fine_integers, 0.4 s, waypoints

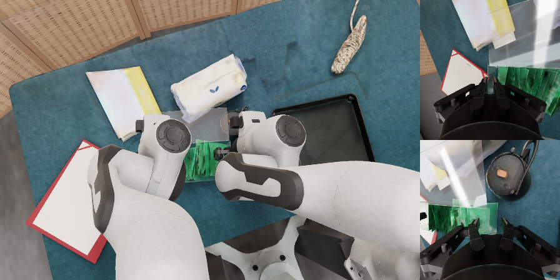R 401 58 61, 9 32 -94, -24 -91 -33, 53. L 460 285 94, 9 33 -94, -25 -91 -34, 14. Camera 284 155 1022, 19 -6 -98, -32 -95 0
40070,5806,6066,-27807,3629,-640,5276,45958,28512,9427,-27720,3722,-614,1436

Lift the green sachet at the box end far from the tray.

39969,5778,6351,-27777,3635,-643,5270,45875,28469,9407,-27721,3715,-562,1447
